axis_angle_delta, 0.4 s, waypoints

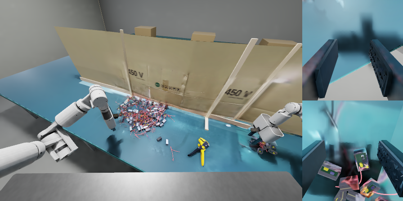R 405 -722 71, -1 -2 -100, 96 -28 -1, 56. L 452 260 157, 1 0 -100, -85 -53 -1, 33. Base. Camera 57 2 768, 73 -1 -68, -1 -100 0

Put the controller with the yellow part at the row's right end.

right position: -0.3 -4.2 -1.6; rotation: -0.05 0.05 1.00 5.0; gripper: 5.6
left position: 0.0 0.0 0.0; rotation: 0.73 -0.52 0.45 0.1; gripper: 3.4
base: 0.0 0.0 0.0
